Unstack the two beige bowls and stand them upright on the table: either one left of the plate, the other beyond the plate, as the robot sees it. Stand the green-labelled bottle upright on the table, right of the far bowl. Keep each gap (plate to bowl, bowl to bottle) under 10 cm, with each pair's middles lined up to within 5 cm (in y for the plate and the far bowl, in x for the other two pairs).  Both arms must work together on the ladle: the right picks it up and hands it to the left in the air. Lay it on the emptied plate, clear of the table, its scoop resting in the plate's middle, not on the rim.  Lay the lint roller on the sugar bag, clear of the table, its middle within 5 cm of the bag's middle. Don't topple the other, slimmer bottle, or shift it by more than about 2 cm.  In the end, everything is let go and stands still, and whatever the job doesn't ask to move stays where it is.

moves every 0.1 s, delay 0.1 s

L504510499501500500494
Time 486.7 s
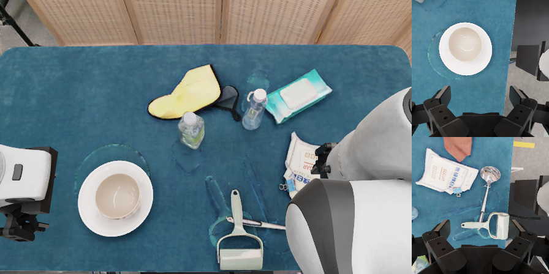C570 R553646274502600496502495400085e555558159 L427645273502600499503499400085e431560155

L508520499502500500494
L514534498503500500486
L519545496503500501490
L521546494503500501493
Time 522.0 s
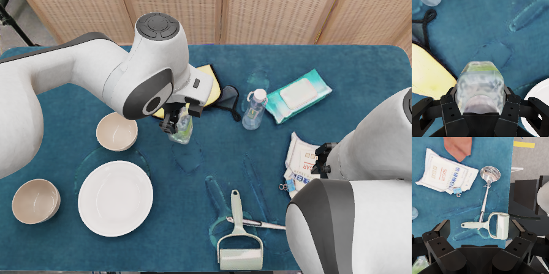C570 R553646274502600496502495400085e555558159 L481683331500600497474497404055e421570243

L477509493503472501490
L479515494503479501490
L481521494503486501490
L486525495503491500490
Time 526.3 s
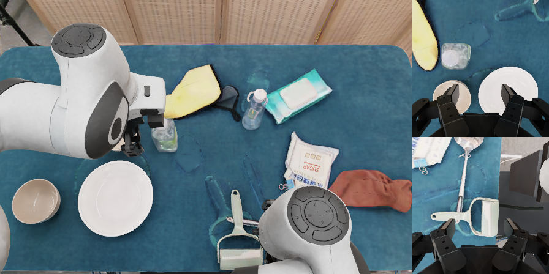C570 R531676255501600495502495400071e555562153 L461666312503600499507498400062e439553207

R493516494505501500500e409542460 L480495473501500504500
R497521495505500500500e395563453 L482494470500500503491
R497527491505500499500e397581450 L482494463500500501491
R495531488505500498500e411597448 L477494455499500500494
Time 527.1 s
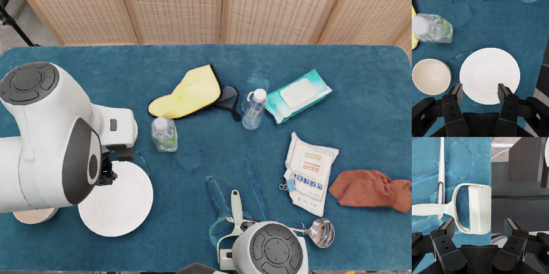C570 R522692247501600497499497400071e515590136 L448663295500600500510500401049e451554185

R498518499e491521493 L487496468e508508464
R498516499 L490497472
R499511500 L494499478
R500510502 L496499481
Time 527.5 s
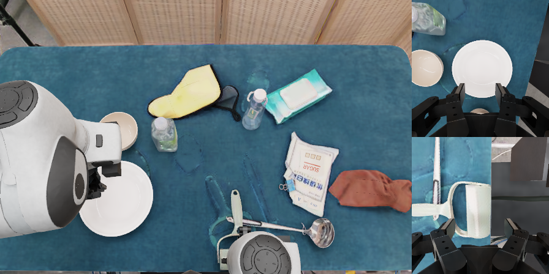C570 R521697246502600498500498400071e513597133 L444662288499600500511500401045e454556177

R501509503 L498500483
R501509504 L498500483
R501510504 L498500483499501499500
R500510504 L498499483
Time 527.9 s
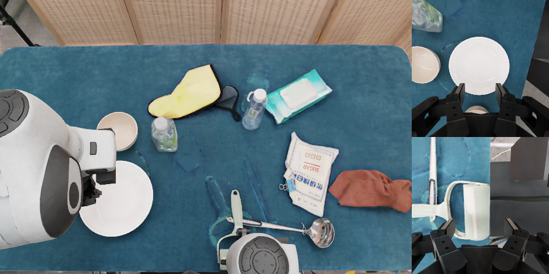C570 R520699245502600498500498400071e512598133 L442661286499600500511500401045e455557174

R500510504 L498499484
R499508504 L500500486
R499505504 L502500489
R498504504 L503501491
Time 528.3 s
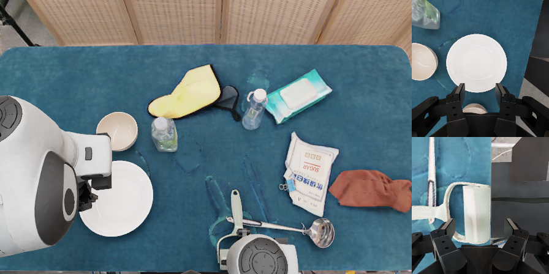C570 R521701245502600498500498400071e511599134 L440661283498600500512501401045e456558171

R498503504 L504501492
R498503504 L504501492
R498503504 L504502492
R498503503 L502501493
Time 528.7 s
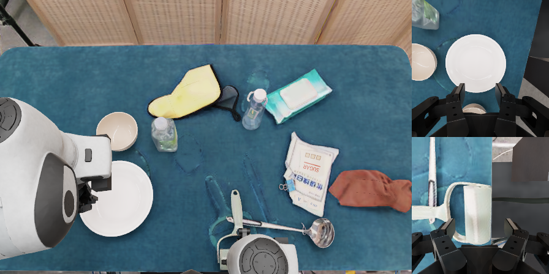C570 R521701246502600499500499400071e511598134 L441661283499600500511500401045e456558170

R498502502 L501501495
R498501501 L500500498
hold
hold
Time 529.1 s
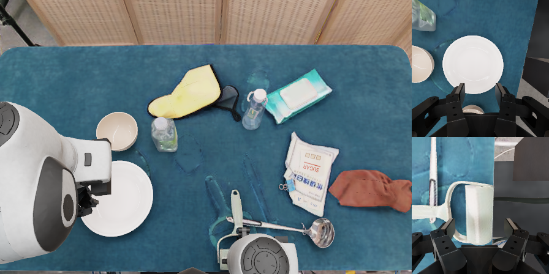C570 R521702246501600499501499400071e510597135 L441661281500600500510500401045e456558169

hold
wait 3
R502509500
R503519500
R503525499
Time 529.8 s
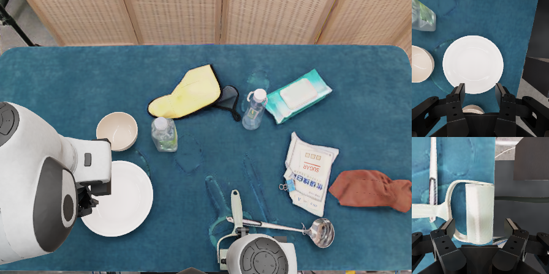C570 R520703247501600500501500400071e509597136 L441661281500600500510500401045e456558169

R502526499
R500521500
R499516500
R498513500
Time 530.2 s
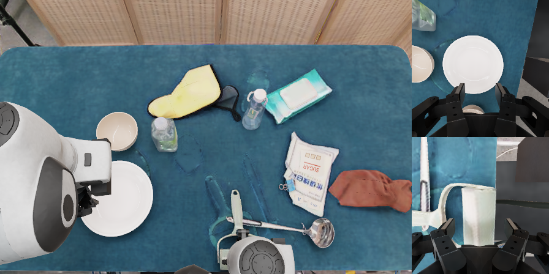C570 R521710246502600500501500400071e505598139 L441661281500600500510500401045e456558169

R499512500
R499508500
R499504500e496494508
Re498494506
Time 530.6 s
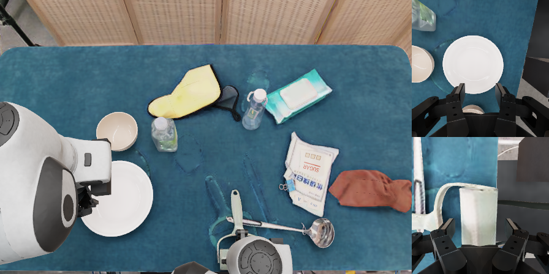C570 R521714246502600500501500400071e502598142 L441661281500600500510500401045e456558169

hold
hold
hold
R500500500500500501460
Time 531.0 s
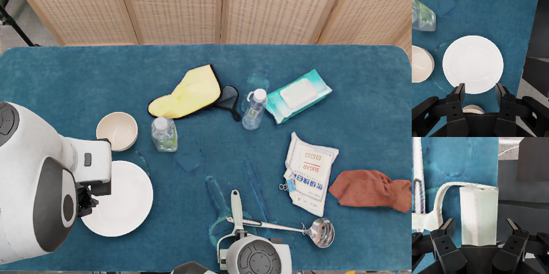C570 R521714246501600500501500400071e502597142 L441661281500600500510500401045e456558169

R500500500500500500460
R500500500500500500460
R500500500500500500460
R500500500500500500460
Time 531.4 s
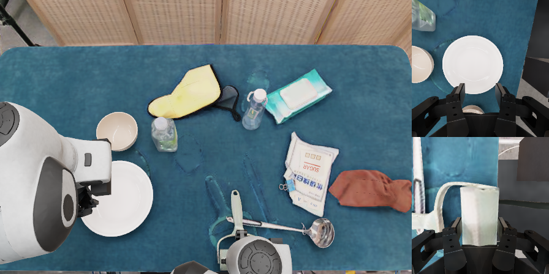C570 R521714246501600500501500400050e502596143 L441661281500600499510499401045e456558169

R500500500500500500460
R500500500500500500460
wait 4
R500488500
R500477500
R501459499
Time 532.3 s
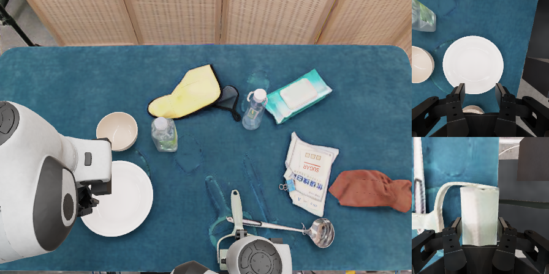C570 R521713247501600500501500400050e503596142 L441661281500600499510500401045e456558169

R502446496
R503458493
R504473493
R507485495501502497490e511521478
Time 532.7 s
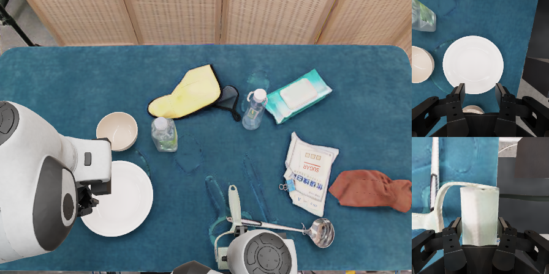C570 R519702247498600499503499400050e508595138 L441661281500600499510500401045e456558169

R508490496501503496490e509513486
R507492496500503497490e508504491
R506493494499503497490e509501493
R504494495e508499494
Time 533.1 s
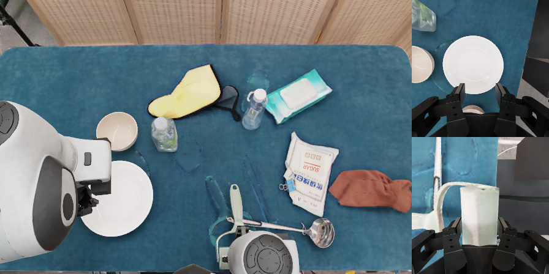C570 R520700247500600500502500400050e509600134 L441661281500600500511500401045e456558169

R502496497e507499495
R501498498
hold
Re500497502
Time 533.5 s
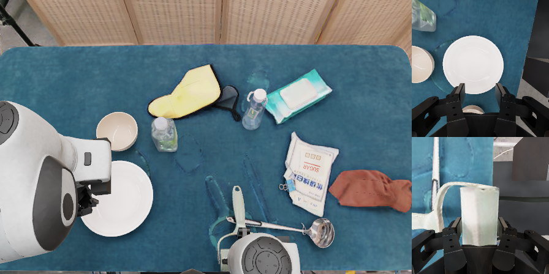C570 R521699246501600499501499400050e511600133 L441661281500600500511500401045e456558169

R502500501e499495504
Re499492505
Re500491505
Re500490505
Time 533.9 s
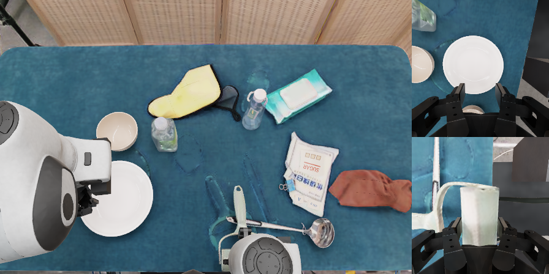C570 R521698246502600499500499400050e511602132 L441661281500600500511500401045e456558169

Re500490505
Re500490505
Re500490505
Re500490505
R508501511500502501490
R518501521500504501490
R527500530500506501490e452497546
R532500537500507501490e445495559
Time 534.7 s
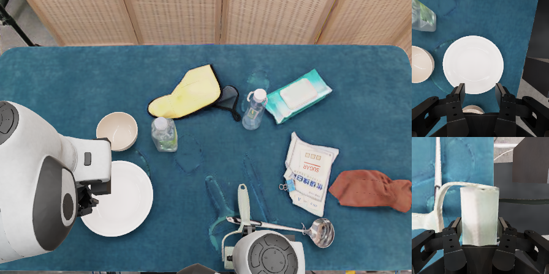C570 R524698248501600499497499400050e507602136 L441661281500600500511500401045e456558169

R533500540500507500490
R522501531500504500490
R521502530499503500490
R520502530499503501490
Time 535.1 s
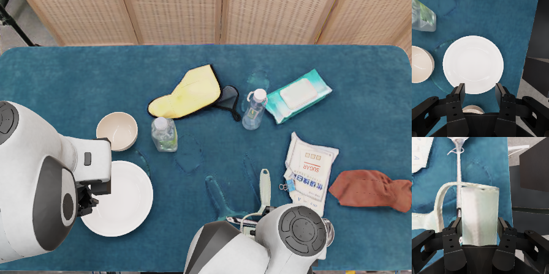C570 R535698259501600500487500401050e492602152 L441661281500600500511500401045e456558169

R524502532499504501490
R520502527499503501490
R523501530499504501490
R525501532499504500490
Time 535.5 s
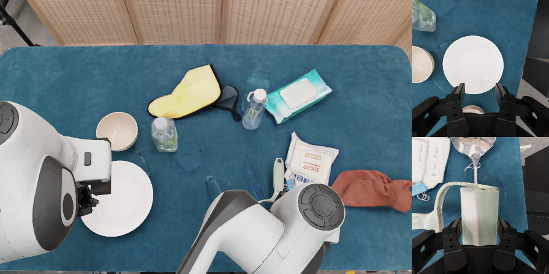C570 R542698267501600500480500402050e484602168 L441661281500600500511500401045e456558169

R528501535500504500490
R522501530500503500490
R524501532500503500490
R525501533500504500490
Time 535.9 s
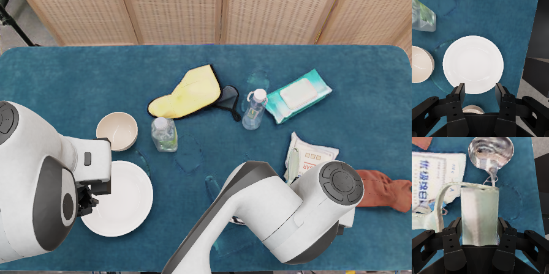C570 R551698275500600499473499404050e480601185 L441661281500600500511500401045e456558169

R528500537500504500490
R523500532
R525505533500503500490
R525509534500504500490
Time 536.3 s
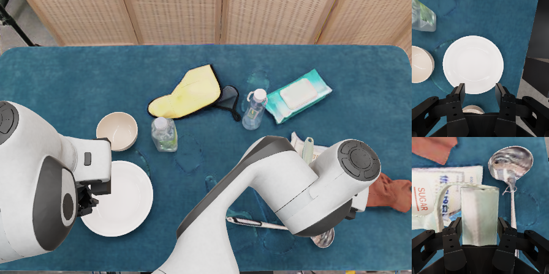C570 R559698284500600499467499406050e480601201 L441661281500600500511500401045e456558169

R523511531500503500490
R516516525
R508519519
R501521513503498500490
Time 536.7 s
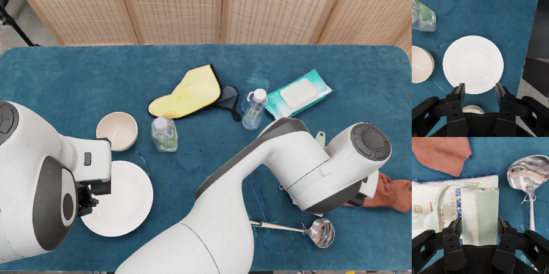C570 R566702290501600496461497408050e482602214 L441661281500600500510500401045e456558169

R496520511504498500490
R495513509504498500490e506491504
R496506509504497500490e506489502
R497501510504498501490
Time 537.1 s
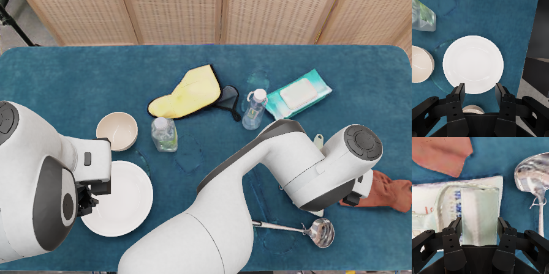C570 R567708290502600495461496408050e483603218 L441661281500600499510500401045e456558169

R497500510504498501490
R497500510504498502490
R497500509504498501490
R496500508504498502518
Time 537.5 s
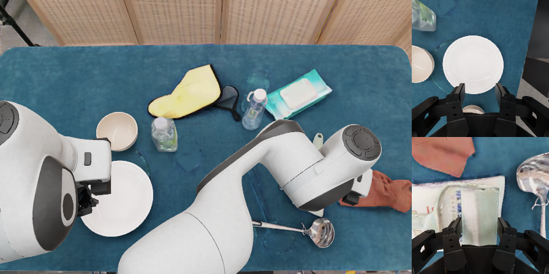C570 R567708291502600496462497408050e483603218 L441661281500600499511500401045e456558169

R497500505503499502518
R498500502501500501518
R500500500500500500511
hold
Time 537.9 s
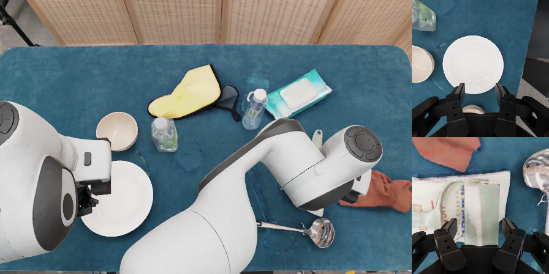C570 R566708293500600499463499407067e485600219 L441661281500600499511500401045e456558169

hold
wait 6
R501486499500498499495
R501472499500496499495
R495459483500492499487
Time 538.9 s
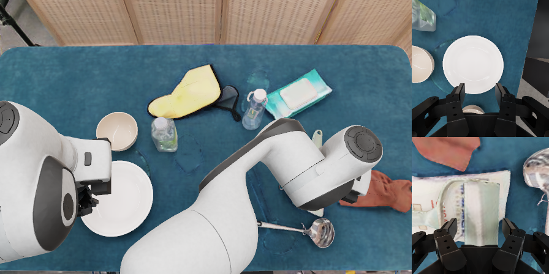C570 R566707293500600499464499407064e485599218 L441661281500600499511500401045e456558169

R486452465499489500490
R478465450499489502485
R473481442498490502491
R474495439498492502495
